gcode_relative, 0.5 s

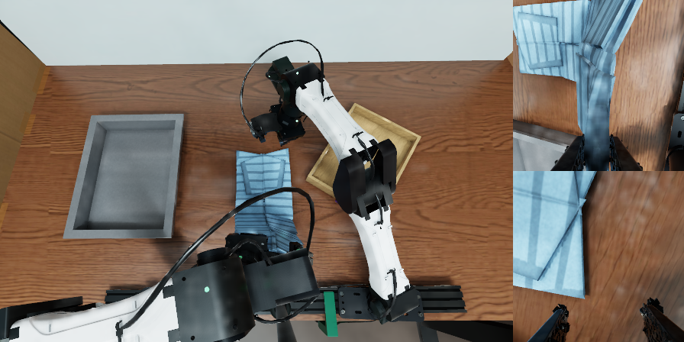R 441 -12 71, -3 17 -98, 95 31 3, 39. L 103 59 257, 35 -6 -94, -94 2 -35, 12. Camera 64 35 799, 35 3 -94, 1 -100 -3

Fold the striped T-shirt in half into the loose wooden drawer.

T1 G91 G1 X0.0 Y0.0 Z0.0 A0.0 B0.0 C0.0 S38.9
T2 G91 G1 X-0.4 Y-0.5 Z0.4 A0.0 B0.0 C0.0 S0.0
